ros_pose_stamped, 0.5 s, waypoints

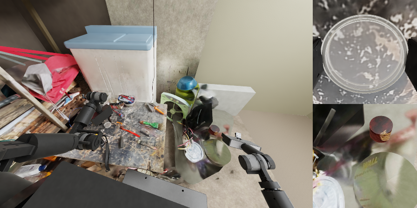R 628 -392 73, 75 1 -66, -3 -100 -4, 86. L 506 544 34, 0 0 -100, 96 -27 0, 56. Base. Head 16 44. Camera 147 21 745, 69 19 -70, 27 -96 0
right_pose: {position: {x: 0.6277, y: -0.3923, z: 0.0731}, orientation: {x: -0.912, y: 0.021, z: -0.410, w: 0.012}}
right_gripper: {position: 0.0860}
left_pose: {position: {x: 0.5057, y: 0.5442, z: 0.0338}, orientation: {x: -0.796, y: -0.606, z: 0.002, w: 0.001}}
left_gripper: {position: 0.0563}
base: {forward: 0.0000, left: 0.0000, turn_left: 0.000}
head: {pan: 0.277, tilt: 0.765}

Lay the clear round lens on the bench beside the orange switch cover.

right_pose: {position: {x: 0.6277, y: -0.3924, z: 0.0731}, orientation: {x: -0.912, y: 0.021, z: -0.410, w: 0.012}}
left_pose: {position: {x: 0.5097, y: 0.5445, z: 0.0175}, orientation: {x: -0.796, y: -0.606, z: 0.002, w: 0.001}}
left_gripper: {position: 0.0776}
